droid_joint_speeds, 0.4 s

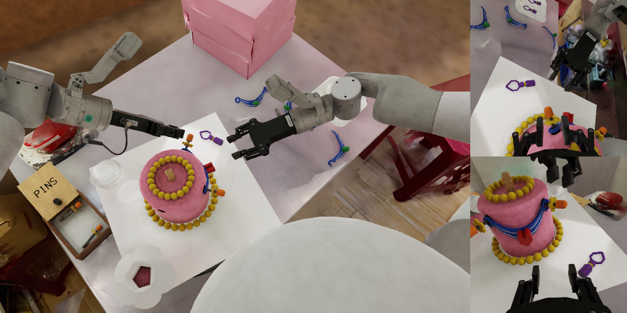R joints 85 73 -111 -104 75 -7 44, 389 -115 255, 18 94 -30, 97 -23 -13, 39. L joints -111 28 120 -71 -99 47 -58, 444 1 335, -22 -71 -67, -78 -28 56, 24. Camera 108 37 897, 37 -19 -91, -47 -89 0

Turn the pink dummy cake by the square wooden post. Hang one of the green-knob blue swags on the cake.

[0.13, 0.15, 0.00, -0.16, 0.23, 0.79, -0.72, 0.43, -0.24, -0.16, 0.00, -0.07, 0.68, -0.56, -0.28, 0.52]
